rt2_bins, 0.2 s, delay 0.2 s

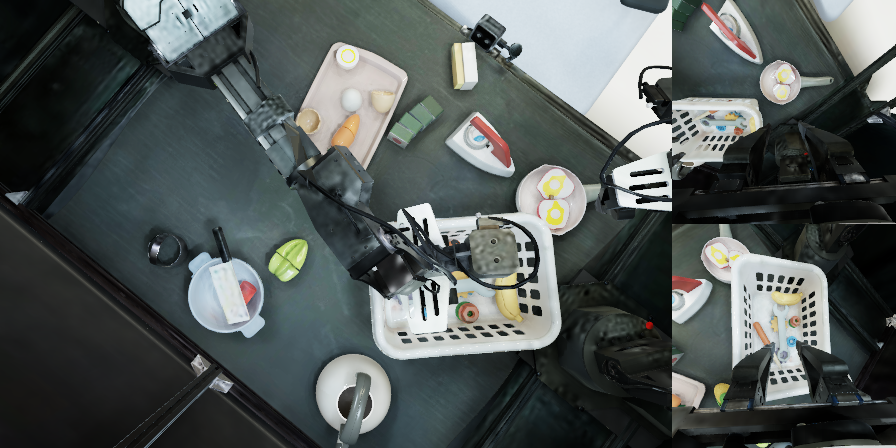R 82 177 158, -24 53 -81, 73 65 21, 29. L -135 289 190, 1 1 -100, -72 69 0, 41. Camera 159 42 757, -7 -5 -100, -62 78 0

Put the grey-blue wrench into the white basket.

1 128 128 128 128 128 128 128 128 128 128 128 128 128 78
